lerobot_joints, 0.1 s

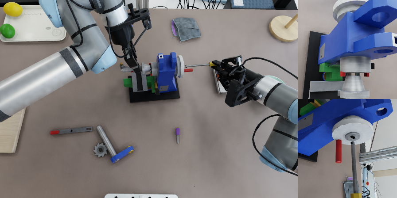R joints 35 -81 92 -11 78 319, 560 -266 174, 73 50 -46, 51 5 86, 16. L joints -47 -150 -62 -96 -151 25, 546 18 178, -40 -31 -86, -89 -9 45, 22. Camera 211 -16 774, 34 -2 -94, 0 -100 1
{"right_j1.pos": 35.2, "right_j2.pos": -81.3, "right_j3.pos": 91.6, "right_j4.pos": -10.9, "right_j5.pos": 77.9, "right_j6.pos": 319.2, "right_grip.pos": 18, "left_j1.pos": -47.2, "left_j2.pos": -149.8, "left_j3.pos": -62.3, "left_j4.pos": -96.0, "left_j5.pos": -150.6, "left_j6.pos": 24.8, "left_grip.pos": 25}

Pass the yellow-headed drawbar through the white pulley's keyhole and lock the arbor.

{"right_j1.pos": 35.2, "right_j2.pos": -81.3, "right_j3.pos": 91.6, "right_j4.pos": -10.9, "right_j5.pos": 77.9, "right_j6.pos": 319.2, "right_grip.pos": 0, "left_j1.pos": -46.5, "left_j2.pos": -151.5, "left_j3.pos": -60.4, "left_j4.pos": -97.0, "left_j5.pos": -150.3, "left_j6.pos": 24.2, "left_grip.pos": 0}
